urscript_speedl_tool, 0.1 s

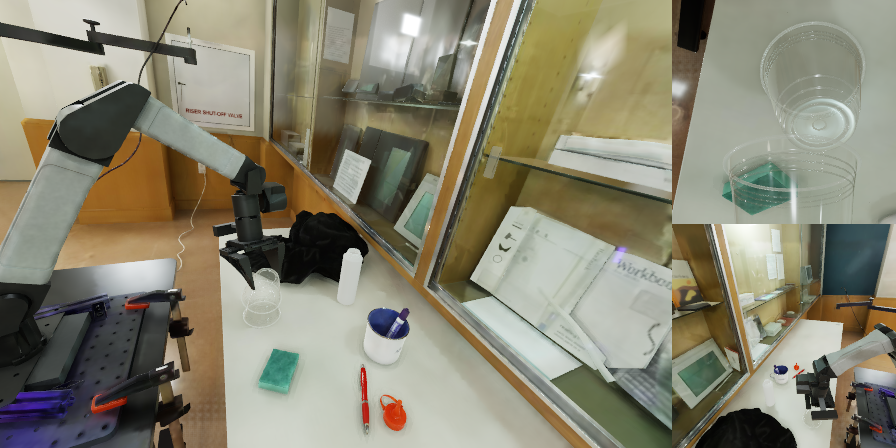R -112 382 500, 20 95 -23, 70 3 71, 64. Camera 527, 5 41 91, 99 -13 0

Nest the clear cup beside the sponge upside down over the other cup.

speedl(in_tool([0.051, 0.018, -0.009, -0.06, -0.13, -0.28]), a=5)
rq_move(37)
